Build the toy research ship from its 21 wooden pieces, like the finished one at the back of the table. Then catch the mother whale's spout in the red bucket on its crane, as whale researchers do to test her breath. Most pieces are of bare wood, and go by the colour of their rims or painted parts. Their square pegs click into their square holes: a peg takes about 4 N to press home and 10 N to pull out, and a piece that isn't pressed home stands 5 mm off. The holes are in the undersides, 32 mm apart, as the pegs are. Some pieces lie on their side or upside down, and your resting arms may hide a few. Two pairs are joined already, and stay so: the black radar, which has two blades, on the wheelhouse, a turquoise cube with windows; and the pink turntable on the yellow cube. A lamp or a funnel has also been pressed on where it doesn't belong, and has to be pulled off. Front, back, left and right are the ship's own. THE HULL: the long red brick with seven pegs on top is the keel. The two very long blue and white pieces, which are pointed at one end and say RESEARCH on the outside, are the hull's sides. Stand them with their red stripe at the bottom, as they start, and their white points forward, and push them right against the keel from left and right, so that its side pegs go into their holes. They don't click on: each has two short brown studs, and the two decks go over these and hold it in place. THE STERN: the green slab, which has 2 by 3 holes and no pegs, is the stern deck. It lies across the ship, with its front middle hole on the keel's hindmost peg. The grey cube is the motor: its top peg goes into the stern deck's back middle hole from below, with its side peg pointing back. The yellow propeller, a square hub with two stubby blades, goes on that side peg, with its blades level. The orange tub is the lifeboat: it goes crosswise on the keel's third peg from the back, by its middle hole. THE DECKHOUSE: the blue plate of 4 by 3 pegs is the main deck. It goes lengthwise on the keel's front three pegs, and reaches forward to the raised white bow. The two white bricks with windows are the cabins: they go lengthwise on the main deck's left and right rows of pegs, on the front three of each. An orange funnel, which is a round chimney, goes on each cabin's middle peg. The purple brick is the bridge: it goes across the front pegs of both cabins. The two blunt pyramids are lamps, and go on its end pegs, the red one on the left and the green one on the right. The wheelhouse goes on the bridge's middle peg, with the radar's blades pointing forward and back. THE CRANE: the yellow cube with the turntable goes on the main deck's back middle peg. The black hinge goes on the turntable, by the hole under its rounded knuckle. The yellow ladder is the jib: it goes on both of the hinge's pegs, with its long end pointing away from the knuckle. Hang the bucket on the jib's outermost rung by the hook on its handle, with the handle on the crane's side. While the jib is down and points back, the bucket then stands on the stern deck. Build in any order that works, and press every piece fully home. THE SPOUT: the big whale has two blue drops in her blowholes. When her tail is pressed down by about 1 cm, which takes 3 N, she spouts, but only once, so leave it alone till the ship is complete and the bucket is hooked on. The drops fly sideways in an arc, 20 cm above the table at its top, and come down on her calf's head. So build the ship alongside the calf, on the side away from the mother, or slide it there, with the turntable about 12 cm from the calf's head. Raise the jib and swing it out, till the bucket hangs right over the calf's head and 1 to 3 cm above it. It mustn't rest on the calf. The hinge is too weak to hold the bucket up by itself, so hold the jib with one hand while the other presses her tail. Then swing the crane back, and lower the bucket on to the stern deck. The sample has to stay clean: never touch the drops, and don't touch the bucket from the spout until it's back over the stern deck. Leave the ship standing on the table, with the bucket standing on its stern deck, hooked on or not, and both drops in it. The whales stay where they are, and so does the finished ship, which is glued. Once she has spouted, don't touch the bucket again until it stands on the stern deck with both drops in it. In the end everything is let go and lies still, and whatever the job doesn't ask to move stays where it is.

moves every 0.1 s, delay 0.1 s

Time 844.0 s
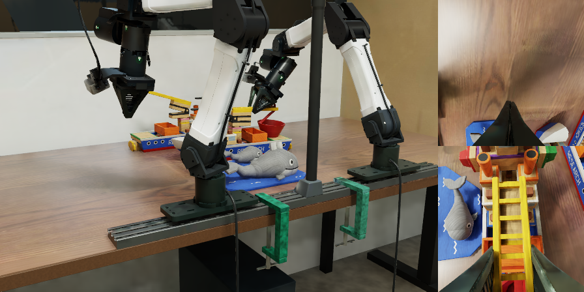C514 R528558602440576475463501593032 L452541500485598513446481582000

R501499498
hold
R500500499500500498500
R499500498500499497500
R499499499501499495500
R498498499502499493500
R497496500503499492500
R497496501503500492500
R497496502503500493500
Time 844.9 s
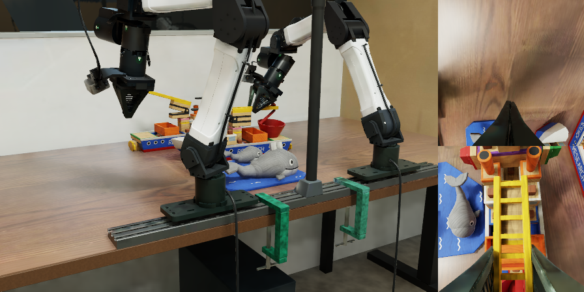C514 R528557601445580476463503593032 L452541500485598513446481582000

R497496503503500493500
R497496504503500495500
R497497504502500496500
R497498504
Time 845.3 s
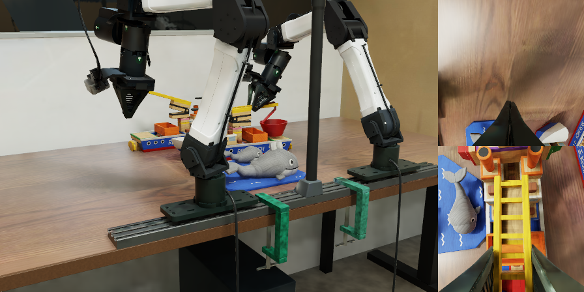C514 R528556600450584478464503593032 L452541500485598513446481582000

R497499504
R497499504
R497499504
R497499504
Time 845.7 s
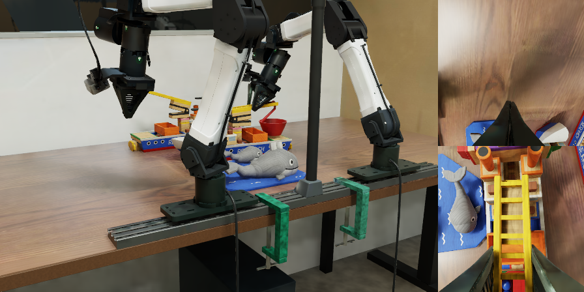C514 R528556600452585478464503593032 L452541500485598513446481582000

R497499503
R498499503
R498500502
R498499502
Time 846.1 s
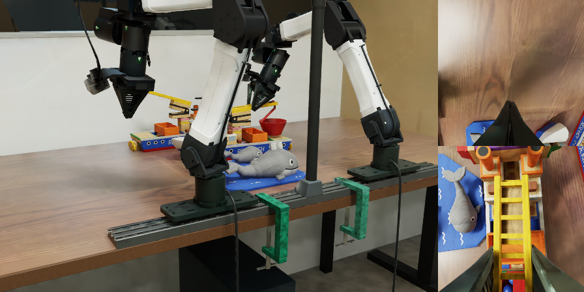C514 R528556601452585478464504593032 L452541500485598513446481582000

R498499501
R499500501
hold
hold
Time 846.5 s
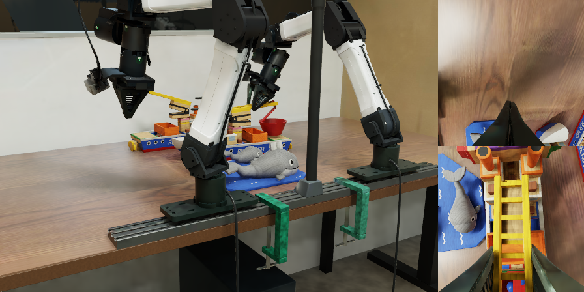C514 R528556601452585478464504593032 L452541500485598513446481582000

hold
hold
hold
hold
